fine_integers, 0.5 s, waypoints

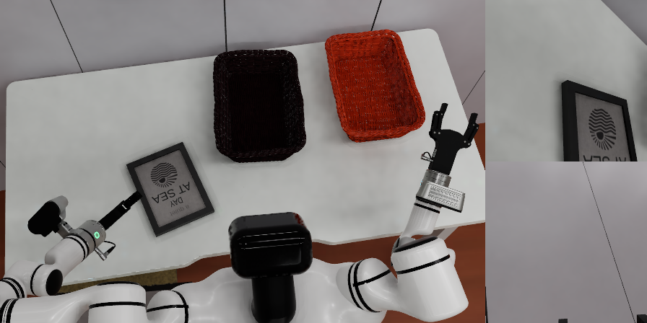R 394 -488 233, 81 -43 41, -40 -90 -16, 62. L 326 263 115, 63 -41 -65, 22 -71 67, 61. Camera -178 68 1402, 41 -6 -91, -13 -99 0
39399,-48818,23349,14967,-5177,24105,6200,32579,26290,11494,23306,5947,7466,6066

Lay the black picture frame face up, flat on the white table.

39399,-48818,23348,14967,-5177,24105,6200,33303,25954,12322,23056,6003,7615,6200
